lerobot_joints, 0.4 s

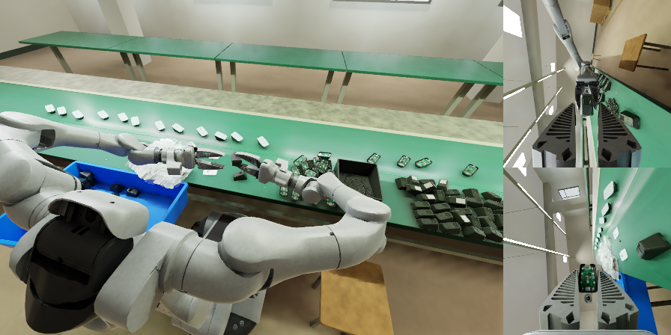R joints -5 -64 -112 -83 146 -52 45, 499 -34 166, 19 98 3, -14 5 -99, 45. L joints -29 73 150 -109 27 -32 36, 461 30 175, 29 -95 -10, -12 6 -99, 55. Camera -82 -273 751, 67 21 -71, 30 -95 1
{"right_j1.pos": -4.9, "right_j2.pos": -63.5, "right_j3.pos": -112.2, "right_j4.pos": -83.0, "right_j5.pos": 146.1, "right_j6.pos": -52.4, "right_j7.pos": 45.5, "right_grip.pos": 38, "left_j1.pos": -28.5, "left_j2.pos": 72.7, "left_j3.pos": 149.5, "left_j4.pos": -109.1, "left_j5.pos": 26.8, "left_j6.pos": -32.4, "left_j7.pos": 36.4, "left_grip.pos": 46}

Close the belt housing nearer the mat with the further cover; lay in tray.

{"right_j1.pos": -4.9, "right_j2.pos": -63.5, "right_j3.pos": -112.2, "right_j4.pos": -83.0, "right_j5.pos": 146.1, "right_j6.pos": -52.4, "right_j7.pos": 45.5, "right_grip.pos": 34, "left_j1.pos": -26.4, "left_j2.pos": 68.6, "left_j3.pos": 148.1, "left_j4.pos": -109.8, "left_j5.pos": 24.1, "left_j6.pos": -28.5, "left_j7.pos": 36.4, "left_grip.pos": 47}
